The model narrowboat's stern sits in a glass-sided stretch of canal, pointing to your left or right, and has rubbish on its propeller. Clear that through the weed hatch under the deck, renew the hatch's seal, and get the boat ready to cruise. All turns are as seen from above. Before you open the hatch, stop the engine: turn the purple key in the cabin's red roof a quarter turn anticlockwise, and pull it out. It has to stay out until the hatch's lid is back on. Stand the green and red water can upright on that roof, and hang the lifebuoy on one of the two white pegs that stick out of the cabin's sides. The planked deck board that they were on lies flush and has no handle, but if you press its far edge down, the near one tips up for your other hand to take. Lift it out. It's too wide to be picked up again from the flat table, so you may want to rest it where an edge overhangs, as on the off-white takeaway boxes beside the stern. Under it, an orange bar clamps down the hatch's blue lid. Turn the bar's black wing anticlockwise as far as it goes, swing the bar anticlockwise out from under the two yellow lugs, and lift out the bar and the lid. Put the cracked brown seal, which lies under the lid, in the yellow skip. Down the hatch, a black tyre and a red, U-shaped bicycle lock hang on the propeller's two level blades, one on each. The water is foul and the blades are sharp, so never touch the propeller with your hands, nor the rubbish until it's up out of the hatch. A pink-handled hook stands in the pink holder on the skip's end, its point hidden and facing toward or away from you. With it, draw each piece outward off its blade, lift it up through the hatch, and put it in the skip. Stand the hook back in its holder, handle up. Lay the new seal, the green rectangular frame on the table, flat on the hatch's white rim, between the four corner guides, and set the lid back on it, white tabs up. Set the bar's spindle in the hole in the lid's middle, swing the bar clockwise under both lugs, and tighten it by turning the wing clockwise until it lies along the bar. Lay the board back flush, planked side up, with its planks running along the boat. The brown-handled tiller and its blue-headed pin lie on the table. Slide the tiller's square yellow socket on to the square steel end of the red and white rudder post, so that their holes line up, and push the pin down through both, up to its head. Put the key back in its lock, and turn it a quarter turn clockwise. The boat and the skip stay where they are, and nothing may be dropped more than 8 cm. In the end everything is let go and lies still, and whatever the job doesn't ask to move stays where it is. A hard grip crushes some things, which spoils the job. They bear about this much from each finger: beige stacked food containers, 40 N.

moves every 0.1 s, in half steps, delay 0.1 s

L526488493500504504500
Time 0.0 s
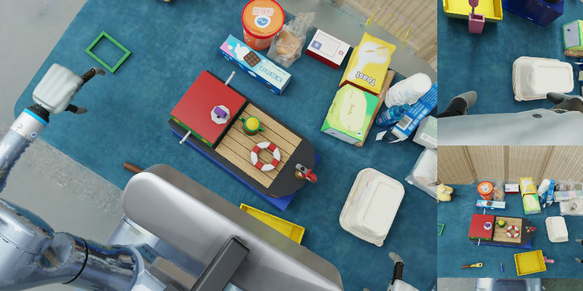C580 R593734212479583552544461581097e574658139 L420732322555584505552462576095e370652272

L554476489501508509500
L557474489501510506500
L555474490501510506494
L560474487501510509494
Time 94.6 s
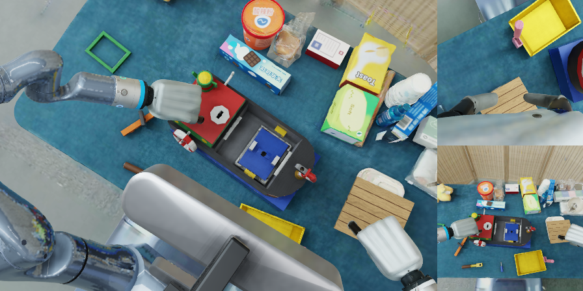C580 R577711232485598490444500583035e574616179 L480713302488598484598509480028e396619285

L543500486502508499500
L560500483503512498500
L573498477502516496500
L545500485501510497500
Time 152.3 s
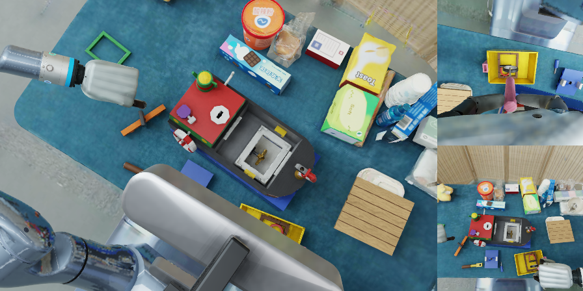C580 R528699222501600501406500535015e564602171 L446711312495598483596501472036e384624280

R506556482
R504544484495502503490
R500544493
R500560500
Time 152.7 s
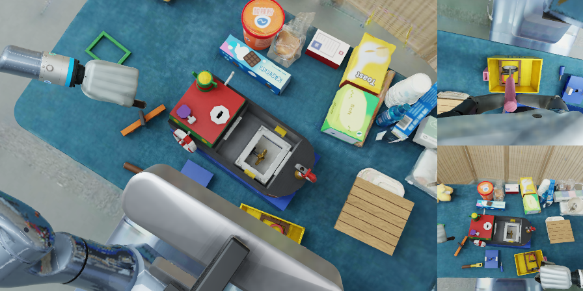C580 R529708219500600501406500534015e569609174 L446711312495598483596501472037e384624280

R499546498
R495534499
R497538502
R500536500
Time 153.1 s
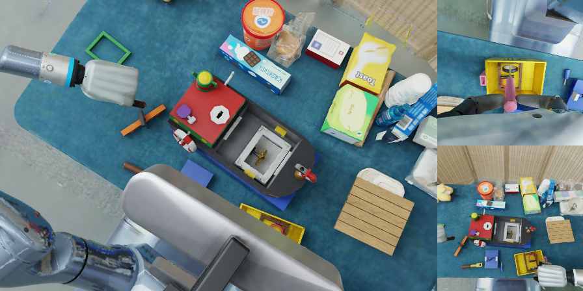C580 R529717219500600500406500534015e574616177 L446711312495598483596501472037e384624280

R499528503
R501518509
R504512514
R505508516
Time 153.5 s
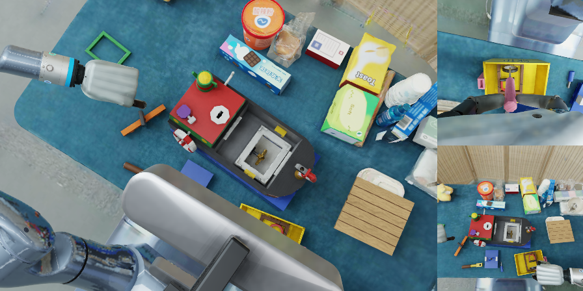C580 R530722220499600499406500535015e576621179 L446711312495598483596501472037e384624280

R502510515
R501516509
R499522505
R498514501
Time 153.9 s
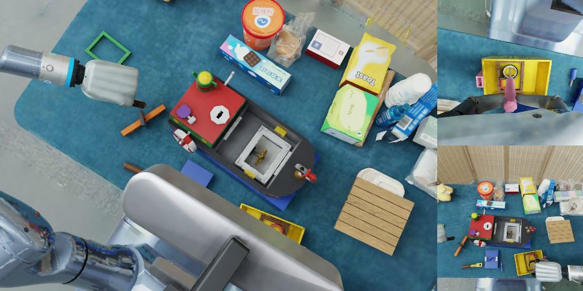C580 R531725222500600500406500535015e577623180 L446711312495598483596501472037e384624280

R498504501
R494498490
R489498478
R491482477
